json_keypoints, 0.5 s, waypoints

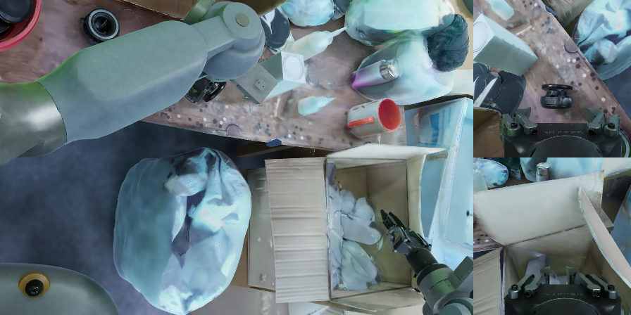R 366 -628 106, 70 -7 -71, -10 -99 0, 25. L 575 -159 75, 19 -38 -91, -82 45 -36, 82. Camera 255 240 858, 19 -51 -84, 8 -84 53
{"right": {"points": [282.4, -619.4, 191.1, 368.6, -605.9, 105.7, 363.9, -650.4, 105.7]}, "left": {"points": [553.0, -113.7, 184.1, 533.9, -136.2, 57.2, 617.0, -182.3, 93.6]}}

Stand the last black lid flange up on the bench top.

{"right": {"points": [290.1, -593.2, 191.3, 376.2, -579.3, 105.6, 371.4, -625.3, 105.8]}, "left": {"points": [561.1, -131.0, 148.2, 541.4, -153.2, 21.2, 624.9, -200.0, 57.7]}}
